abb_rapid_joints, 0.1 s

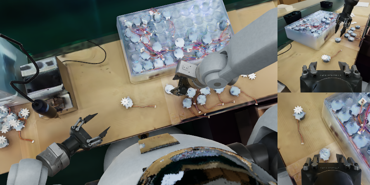R joints -135 -57 46 129 94 -9 20, 277 -150 53, 16 27 -95, 87 -49 0, 48. L joints 135 -54 -53 -135 -12 8 43, 201 139 131, 41 -71 -57, -87 -50 0, 64. Camera 97 34 1014, 19 -5 -98, -25 -97 0
T_ROB_R: MoveAbsJ [-134.8,-56.5,45.8,128.5,94.1,-8.6,19.9], vmax, fine, tool0;
T_ROB_R: g_MoveTo 48.0;
T_ROB_L: MoveAbsJ [135.2,-53.5,-53.1,-135.0,-12.0,8.2,42.9], vmax, fine, tool0;
T_ROB_L: g_MoveTo 63.5;

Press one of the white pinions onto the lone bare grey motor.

T_ROB_R: MoveAbsJ [-129.5,-52.8,40.0,129.6,89.7,-8.3,15.6], vmax, fine, tool0;
T_ROB_R: g_MoveTo 48.9;
T_ROB_L: g_MoveTo 62.6;
